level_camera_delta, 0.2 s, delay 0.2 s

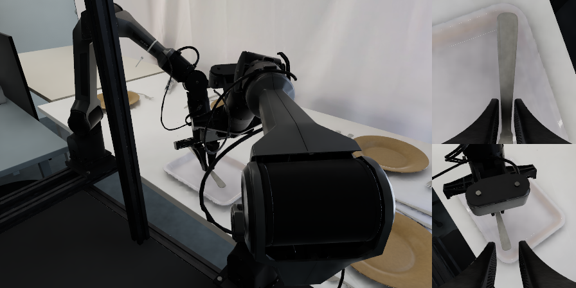R 25 288 561, -15 75 65, 97 0 23, 20. L -22 442 666, 13 94 -31, -89 -3 -45, 14. Camera 510, 0 49 87, 100 0 0

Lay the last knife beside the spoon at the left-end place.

R500500500500500500499 L504492501500499499486
